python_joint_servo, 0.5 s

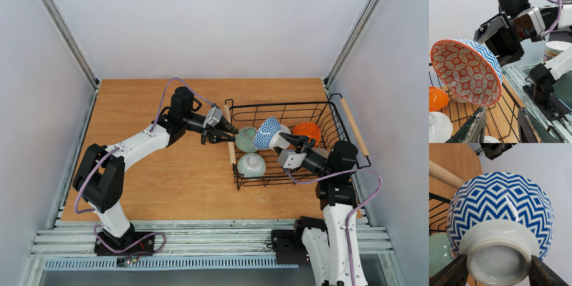R joints -10 36 33 -12 -54 -75, 244 -209 271, 70 70 -16, 44 -23 87, 48. L joints -33 100 72 13 76 16, 263 -65 282, -33 -94 -7, -94 34 -1, 27. Camera -151 2 941, 51 -1 -86, -1 -100 1
right.servo_j([-0.169, 0.634, 0.572, -0.216, -0.944, -1.314])
right.gripper.move(0.048)
left.servo_j([-0.574, 1.753, 1.255, 0.225, 1.320, 0.278])
left.gripper.move(0.027)

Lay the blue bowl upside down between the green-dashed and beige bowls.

right.servo_j([-0.063, 1.027, 1.054, -0.987, -0.497, -1.614])
right.gripper.move(0.041)
left.servo_j([-0.493, 1.721, 1.296, 0.063, 1.389, 0.390])
left.gripper.move(0.028)
